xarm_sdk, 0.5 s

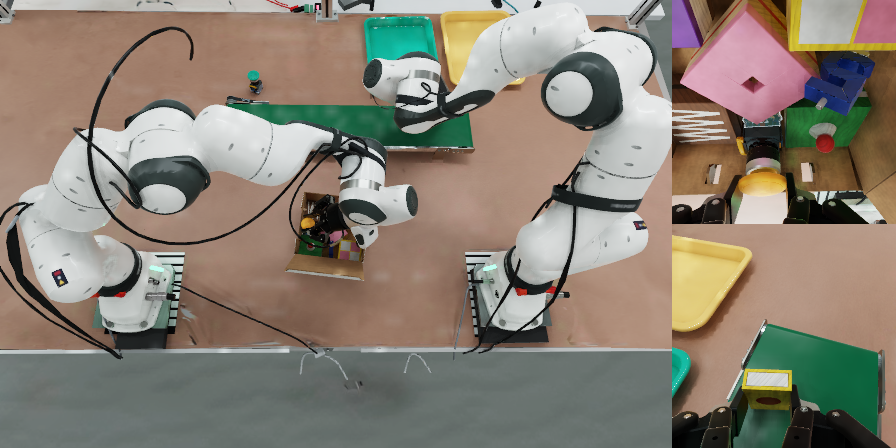R 496 -348 110, 21 -68 -71, -95 -31 1, 39. L 133 52 91, 9 70 -71, -99 13 0, 40. Camera -224 -12 1124, 33 -2 -95, -1 -100 1
right.set_servo_cartesian([495.7, -348.0, 110.4, 179.1, -45.1, -71.3])
right.set_gripper_position(373)
left.set_servo_cartesian([132.8, 52.3, 91.3, -179.9, 44.8, -97.4])
left.set_gripper_position(380)

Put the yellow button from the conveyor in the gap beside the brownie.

right.set_servo_cartesian([495.5, -348.0, 110.3, 178.9, -45.1, -71.1])
right.set_gripper_position(371)
left.set_servo_cartesian([132.3, 49.3, 73.3, -180.1, 45.2, -97.3])
left.set_gripper_position(242)
